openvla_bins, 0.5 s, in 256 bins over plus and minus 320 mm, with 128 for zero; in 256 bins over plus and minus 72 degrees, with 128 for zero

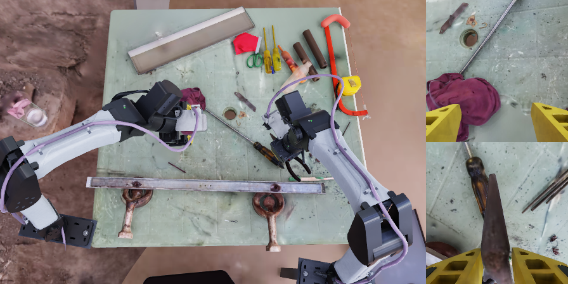R 200 20 987, -6 21 97, 82 -55 17, 22. L -67 -44 970, 53 7 84, 4 99 -11, 59. Camera 1051, 0 -32 -95

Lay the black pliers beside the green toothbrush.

170 112 157 127 131 136 0 178 136 146 135 149 170 158
